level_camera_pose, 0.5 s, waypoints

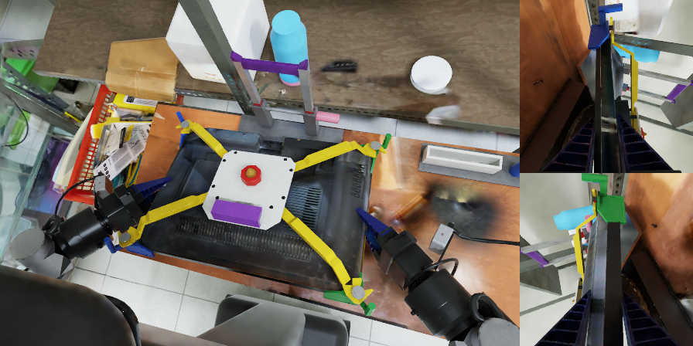R 58 714 93, -51 27 82, -1 95 -32, 38. L -352 713 179, 71 33 62, 14 -93 33, 27. Camera 854, -19 95 25, 98 20 0
R514678273449527582499595468038 L412678295571533562514407533027

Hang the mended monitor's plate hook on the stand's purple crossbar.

R515665276447542574493584447000 L414665298570550551520418553000
